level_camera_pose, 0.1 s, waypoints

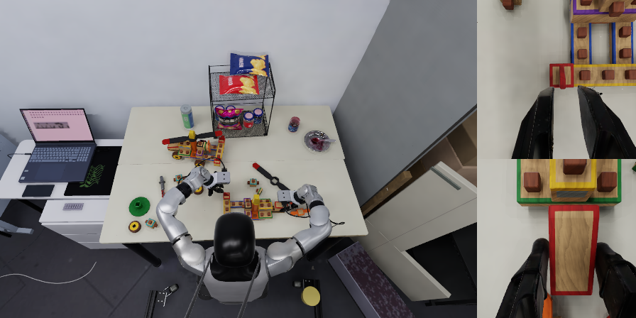R 221 1113 443, -50 87 -2, -5 0 100, 31. L -56 1048 492, 50 87 2, 4 0 -100, 19. Camera 1169, 1 85 53, 100 -2 0
R555778361450587498495500600031 L486762373550587502504500400019

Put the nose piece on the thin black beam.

R553779361449586498496500600000 L486762373550586503504501400020
